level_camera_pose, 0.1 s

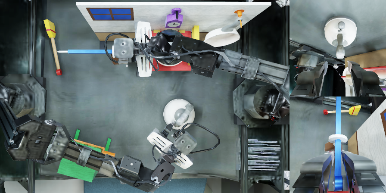R -50 671 156, -67 73 13, -2 -19 98, 13. L 133 712 -97, 46 71 53, -77 3 64, 46. Camera 868, 2 100 2, 100 -2 0
R487668289433573513498481598013 L533678226546571553423503564046

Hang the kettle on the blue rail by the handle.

R487668289433573513498481598000 L534685228543571556422499562046
